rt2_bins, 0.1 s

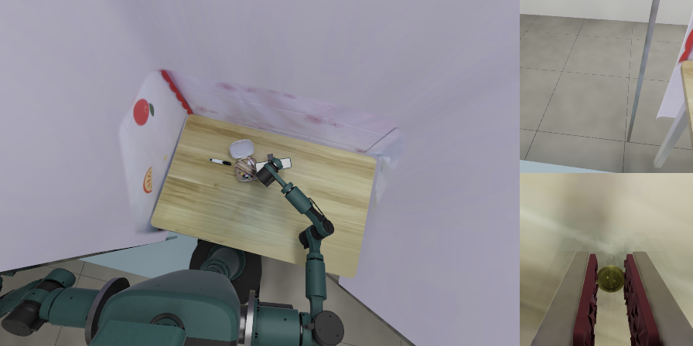R 537 -221 38, 17 6 -98, 25 -97 -1, 10. L 341 487 351, 92 -1 -38, 0 -100 1, 86. Camera 275 -195 1177, 20 2 -98, 9 -100 0

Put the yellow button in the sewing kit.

0 123 140 136 129 122 133 245 128 128 128 128 128 128 0
